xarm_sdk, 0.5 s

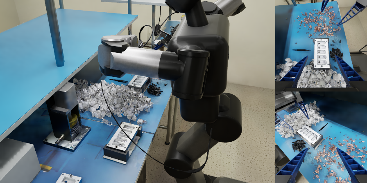R 259 -414 139, 62 44 -65, 58 -82 -1, 101. L 316 -232 135, -4 -62 -79, -100 6 0, 96. Camera -49 917 755, 26 -81 -54, -95 -30 0
right.set_servo_cartesian([258.8, -413.6, 138.9, -179.5, -49.6, 34.9])
right.set_gripper_position(839)
left.set_servo_cartesian([316.5, -231.8, 135.0, 179.9, -38.3, -93.1])
left.set_gripper_position(800)

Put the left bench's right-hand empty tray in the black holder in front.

right.set_servo_cartesian([258.7, -413.6, 138.7, -179.4, -49.7, 34.9])
right.set_gripper_position(845)
left.set_servo_cartesian([317.3, -230.2, 143.8, 180.0, -38.3, -93.3])
left.set_gripper_position(799)
